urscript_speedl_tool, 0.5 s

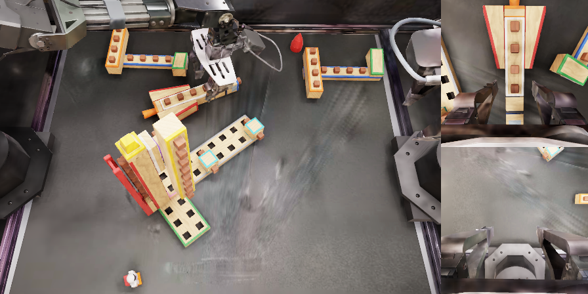R 282 441 245, -31 95 0, 0 0 100, 54. L -37 681 464, -20 98 -6, -39 -2 92, 53. Camera 729, 0 91 41, 100 0 0

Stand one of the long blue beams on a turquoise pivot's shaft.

speedl(in_tool([0.000, 0.000, 0.000, 0.00, 0.00, 0.00]), a=5) # right
rq_move(54) # right
speedl(in_tool([0.113, 0.208, -0.071, 0.13, -0.15, -0.96]), a=5) # left
rq_move(57) # left
